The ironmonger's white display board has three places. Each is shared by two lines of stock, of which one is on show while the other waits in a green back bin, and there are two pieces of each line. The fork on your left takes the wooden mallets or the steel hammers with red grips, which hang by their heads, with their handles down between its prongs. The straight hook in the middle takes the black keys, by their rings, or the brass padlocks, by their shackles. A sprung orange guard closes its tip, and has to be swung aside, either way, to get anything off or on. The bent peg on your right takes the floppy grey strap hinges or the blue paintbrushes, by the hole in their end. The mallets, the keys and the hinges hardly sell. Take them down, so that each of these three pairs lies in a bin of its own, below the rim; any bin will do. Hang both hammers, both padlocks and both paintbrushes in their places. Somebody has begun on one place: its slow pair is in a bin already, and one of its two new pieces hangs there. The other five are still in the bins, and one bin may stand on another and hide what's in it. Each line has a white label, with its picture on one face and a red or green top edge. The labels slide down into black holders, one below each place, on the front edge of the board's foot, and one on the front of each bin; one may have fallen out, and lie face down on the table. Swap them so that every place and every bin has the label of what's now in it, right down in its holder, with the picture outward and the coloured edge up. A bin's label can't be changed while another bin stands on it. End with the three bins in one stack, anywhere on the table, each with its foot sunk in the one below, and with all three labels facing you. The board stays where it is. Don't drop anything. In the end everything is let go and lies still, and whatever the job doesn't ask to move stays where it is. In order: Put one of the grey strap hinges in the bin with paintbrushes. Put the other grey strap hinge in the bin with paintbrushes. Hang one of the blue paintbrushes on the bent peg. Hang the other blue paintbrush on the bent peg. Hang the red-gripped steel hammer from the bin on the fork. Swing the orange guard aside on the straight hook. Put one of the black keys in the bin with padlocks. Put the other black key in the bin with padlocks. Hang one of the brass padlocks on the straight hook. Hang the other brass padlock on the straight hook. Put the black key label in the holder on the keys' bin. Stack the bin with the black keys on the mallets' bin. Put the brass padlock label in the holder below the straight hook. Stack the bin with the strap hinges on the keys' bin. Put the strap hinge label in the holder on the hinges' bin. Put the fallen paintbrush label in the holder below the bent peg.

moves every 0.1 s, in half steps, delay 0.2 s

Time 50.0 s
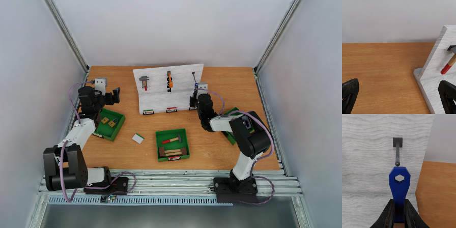C560 R538703405490524597599499511011 L429687396517535592598492485093

R491486519
R493488517
R495492511
R499496506
R498496501
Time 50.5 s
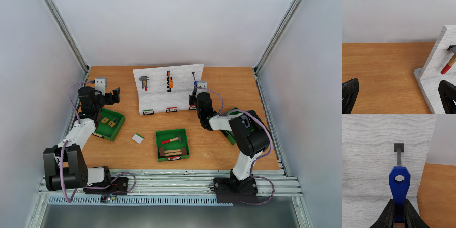C560 R538702407490523597599499511011 L429687396517535592598492485093

hold
hold
hold
hold
hold
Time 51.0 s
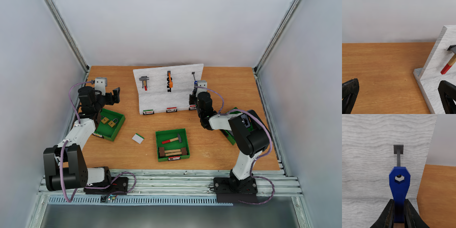C560 R538701408490522597599500511011 L429687396517535592598492485093

hold
R498490514513500501490
R494480526525498504490
R494488536530498503490
R494492539530498503490
R494486539528498502490
R494484539526500501490
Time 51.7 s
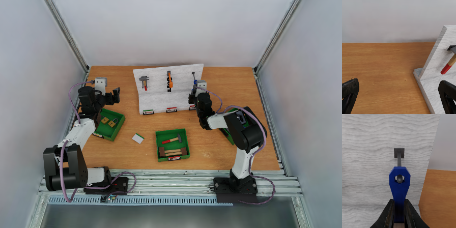C560 R537703411489515598599500511011 L429687396517535592598492485093

R495482538524500500490
R497484537523500501490
R498490531519500499490
R499498526514500499490
R498498514509500499490
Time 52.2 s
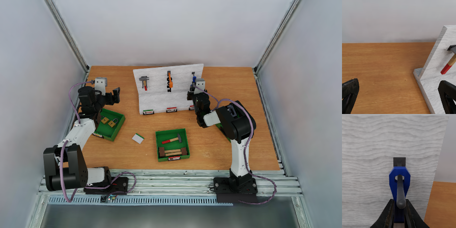C560 R536703419489502599599501511011 L429687396517535592598492485093

R499500506
hold
hold
hold
hold
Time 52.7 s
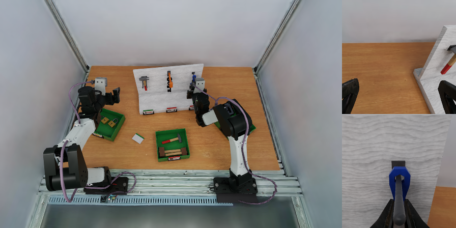C560 R536703422489497599599501511011 L429687396517535592598492485093

hold
hold
hold
hold
R500500500497500500516 L533510474487510509460
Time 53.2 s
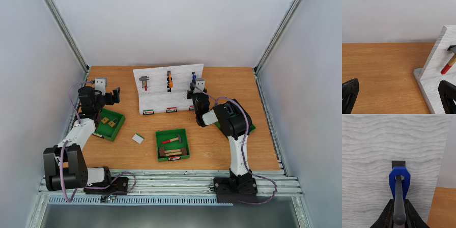C560 R536703422489497599599500511011 L429687396517535592598492485093

R499500498497500500516 L566520445477520519460
R500500500497500500515 L604536412461532531460
L619544389451538541472
R499500478498500501500 L618558380443540547478
R501500457500500503500 L611570377436538551491
